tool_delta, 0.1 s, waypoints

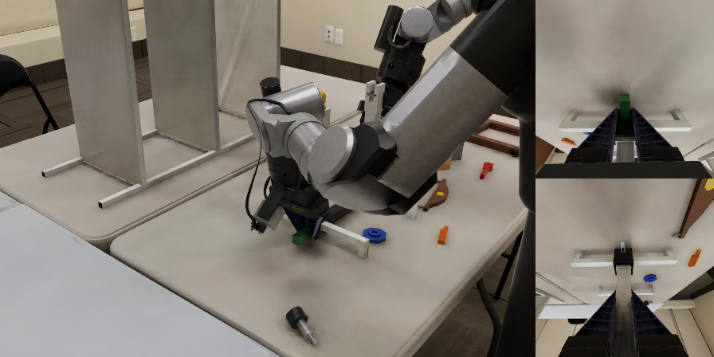R 219 529 1156, -30 89 -34, 76 1 -65, 24. L 73 615 984, 14 98 17, -76 0 65, 29. Camera 640, 0 45 89, 100 0 0

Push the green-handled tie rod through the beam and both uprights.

R500501500500499500476 L496500480500500500501
